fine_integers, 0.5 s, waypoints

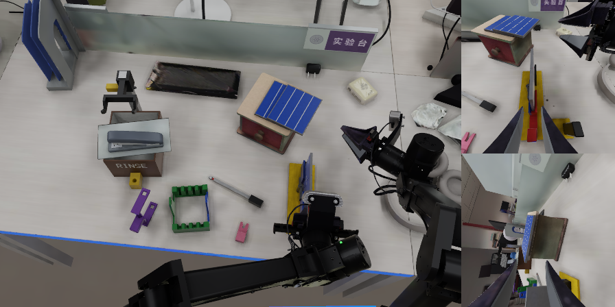R 459 -281 131, 70 68 -21, 1 -31 -95, 39. L 274 -181 121, 85 -11 -52, -12 -99 1, 25. Camera 1 0 953, 44 0 -90, -1 -100 -1
45929,-28145,13116,-17707,5251,-7342,3947,27376,-18127,12105,26724,-1547,15109,2463

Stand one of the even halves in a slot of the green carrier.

53476,-23669,11922,-14797,6389,-6183,4022,27456,-17850,12288,26786,-1522,15385,2348
